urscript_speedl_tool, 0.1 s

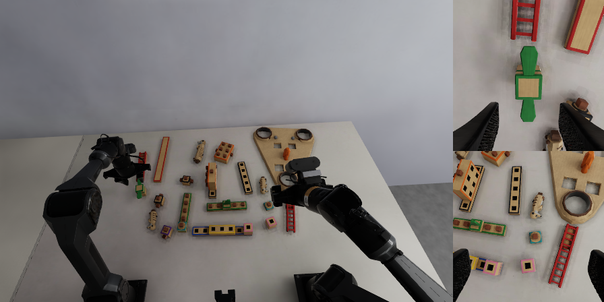R 168 601 328, -19 78 59, 98 9 20, 100. L -380 778 472, -1 100 4, 98 0 20, 51. Camera 887, -2 79 62, 100 3 0

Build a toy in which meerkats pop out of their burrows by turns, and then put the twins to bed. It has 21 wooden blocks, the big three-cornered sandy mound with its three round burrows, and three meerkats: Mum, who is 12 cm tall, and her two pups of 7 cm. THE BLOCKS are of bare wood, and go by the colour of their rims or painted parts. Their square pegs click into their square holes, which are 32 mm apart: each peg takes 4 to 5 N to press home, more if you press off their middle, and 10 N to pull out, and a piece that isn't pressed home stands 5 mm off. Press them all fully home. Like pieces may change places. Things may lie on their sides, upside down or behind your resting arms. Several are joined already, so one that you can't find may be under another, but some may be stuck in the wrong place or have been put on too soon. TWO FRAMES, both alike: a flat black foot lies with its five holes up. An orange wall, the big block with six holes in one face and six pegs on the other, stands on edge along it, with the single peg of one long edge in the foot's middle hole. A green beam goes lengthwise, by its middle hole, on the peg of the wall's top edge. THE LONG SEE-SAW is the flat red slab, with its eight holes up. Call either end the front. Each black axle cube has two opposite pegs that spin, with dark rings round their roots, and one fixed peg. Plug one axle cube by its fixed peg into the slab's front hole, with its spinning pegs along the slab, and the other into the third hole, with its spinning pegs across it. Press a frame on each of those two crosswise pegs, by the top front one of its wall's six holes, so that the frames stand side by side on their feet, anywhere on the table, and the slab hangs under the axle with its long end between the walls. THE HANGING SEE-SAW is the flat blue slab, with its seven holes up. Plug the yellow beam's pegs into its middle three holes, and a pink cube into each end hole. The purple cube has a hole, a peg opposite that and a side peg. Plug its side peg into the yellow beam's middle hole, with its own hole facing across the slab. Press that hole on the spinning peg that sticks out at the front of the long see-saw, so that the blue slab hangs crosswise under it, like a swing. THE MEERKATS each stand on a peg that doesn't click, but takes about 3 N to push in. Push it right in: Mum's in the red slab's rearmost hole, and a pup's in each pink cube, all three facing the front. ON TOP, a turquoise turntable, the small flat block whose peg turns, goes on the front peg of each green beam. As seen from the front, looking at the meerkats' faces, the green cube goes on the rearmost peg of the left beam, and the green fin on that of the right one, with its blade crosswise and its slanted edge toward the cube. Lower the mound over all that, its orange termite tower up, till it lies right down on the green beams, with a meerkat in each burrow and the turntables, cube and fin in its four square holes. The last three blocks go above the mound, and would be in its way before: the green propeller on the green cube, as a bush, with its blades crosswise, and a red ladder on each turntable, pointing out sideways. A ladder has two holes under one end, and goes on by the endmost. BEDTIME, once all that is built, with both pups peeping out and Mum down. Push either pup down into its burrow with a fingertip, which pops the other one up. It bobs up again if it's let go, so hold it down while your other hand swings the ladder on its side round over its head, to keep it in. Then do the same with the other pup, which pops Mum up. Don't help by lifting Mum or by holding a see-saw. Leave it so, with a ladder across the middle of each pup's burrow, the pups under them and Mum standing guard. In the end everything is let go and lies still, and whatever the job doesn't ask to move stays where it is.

speedl(in_tool([0.000, 0.000, 0.000, 0.00, 0.00, 0.00]), a=5) # right
rq_move(0) # right
speedl(in_tool([-0.003, 0.000, 0.004, 0.00, 0.00, 0.00]), a=5) # left
rq_move(129) # left
